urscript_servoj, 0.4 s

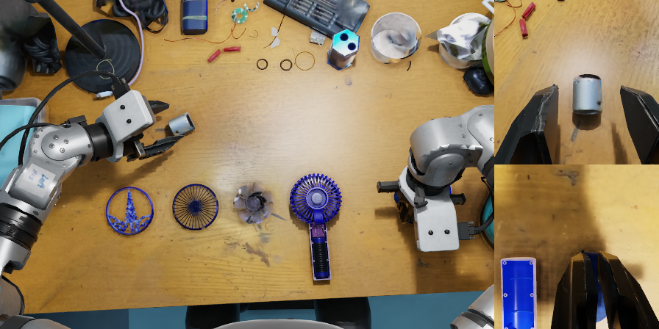R joints -73 -63 88 20 -4 -75 69, 163 -203 16, -46 -1 -89, -3 100 1, 8. L joints -59 79 -70 8 -58 3 -41, 316 143 52, 33 -72 -62, -91 -41 -1, 46. Camera 165 -4 714, 12 5 -99, -4 -100 -6
servoj([-1.2733, -1.0974, 1.5435, 0.3531, -0.0738, -1.3009, 1.2058]) # right
rq_move(229) # right
servoj([-1.0333, 1.3766, -1.2272, 0.1311, -1.0190, 0.0560, -0.7103]) # left
rq_move(107) # left

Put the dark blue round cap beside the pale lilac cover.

servoj([-1.2637, -1.1000, 1.5405, 0.3687, -0.0808, -1.3045, 1.2024]) # right
rq_move(252) # right
servoj([-1.0333, 1.3766, -1.2259, 0.1311, -1.0190, 0.0560, -0.7103]) # left
rq_move(109) # left
